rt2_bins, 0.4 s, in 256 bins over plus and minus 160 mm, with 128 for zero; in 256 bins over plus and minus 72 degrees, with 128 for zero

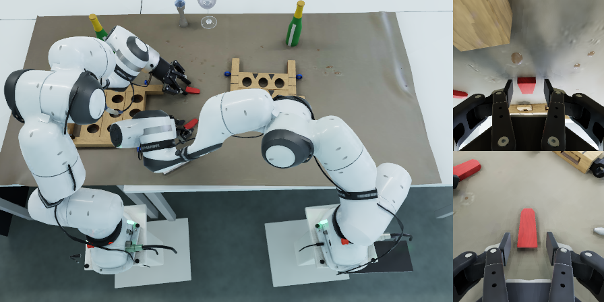R 355 147 19, 46 -49 -74, -73 -69 0, 48. L 530 154 17, -14 -65 -74, 98 -21 1, 48. Camera -228 -16 1160, 39 1 -92, -1 -100 -2

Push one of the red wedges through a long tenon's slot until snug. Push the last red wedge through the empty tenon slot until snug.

0 129 128 128 128 128 128 114 128 128 128 128 128 128 117
